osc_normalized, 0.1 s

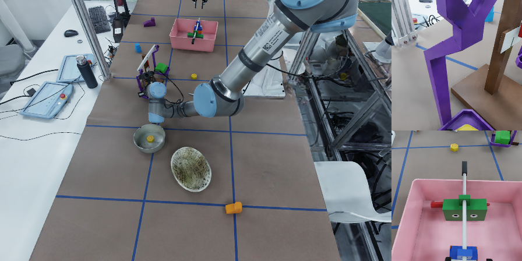R 410 -540 209, 7 56 -82, 99 -11 1, 44. L 692 154 50, 39 -64 -66, -85 -52 0, 36. Camera 366 1136 1015, 2 -59 -81, -100 -4 0

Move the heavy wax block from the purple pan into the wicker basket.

[0.000, 0.000, 0.000, 0.000, 0.000, 0.000, -0.01, -0.020, 0.029, 0.071, 0.000, 0.000, 0.000, 1.00]
